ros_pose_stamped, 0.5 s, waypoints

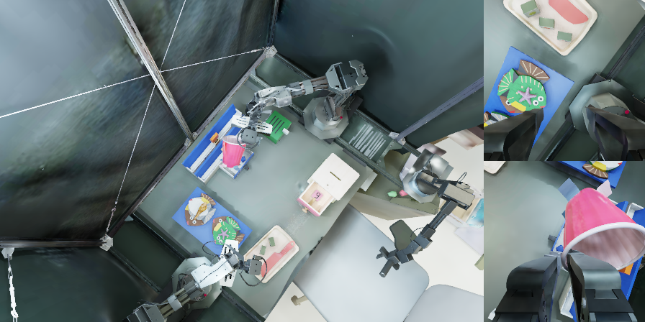R 177 -94 257, -13 50 -85, 91 40 10, 3. L -44 296 232, -1 0 -100, -51 86 0, 52. Camera -40 195 1511, 14 -17 -97, -78 -62 -1
right_pose: {position: {x: 0.1768, y: -0.0936, z: 0.2574}, orientation: {x: -0.513, y: -0.815, z: -0.186, w: 0.195}}
right_gripper: {position: 0.0031}
left_pose: {position: {x: -0.0438, y: 0.2958, z: 0.2322}, orientation: {x: 0.264, y: -0.964, z: 0.000, w: 0.003}}
left_gripper: {position: 0.0518}

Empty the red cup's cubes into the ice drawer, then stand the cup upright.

right_pose: {position: {x: 0.2112, y: -0.1572, z: 0.2840}, orientation: {x: -0.528, y: -0.832, z: -0.144, w: 0.088}}
right_gripper: {position: 0.0000}
left_pose: {position: {x: -0.0438, y: 0.2956, z: 0.2325}, orientation: {x: 0.264, y: -0.964, z: 0.001, w: 0.003}}
left_gripper: {position: 0.0523}
